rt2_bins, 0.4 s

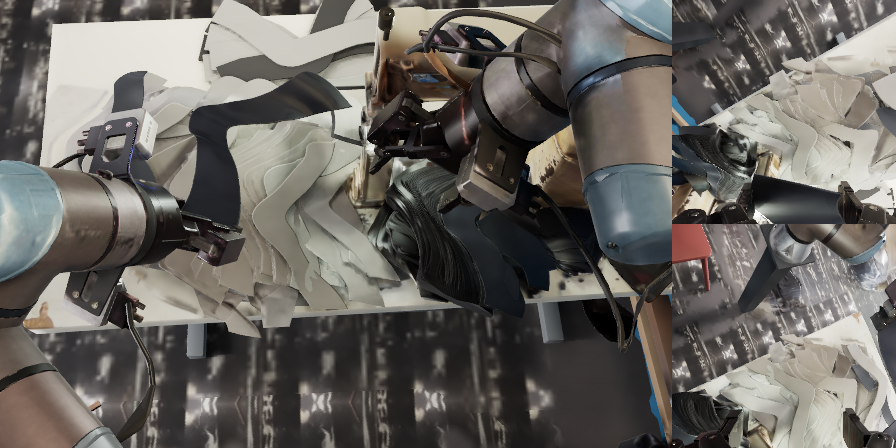R 354 -57 414, 2 41 -91, 38 84 39, 79. L 340 159 365, 35 -28 -90, 50 86 -7, 68. Camera 77 29 1011, 37 -2 -93, -4 -100 0

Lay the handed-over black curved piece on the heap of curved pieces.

0 128 128 128 128 128 128 25 175 152 65 132 117 141 103
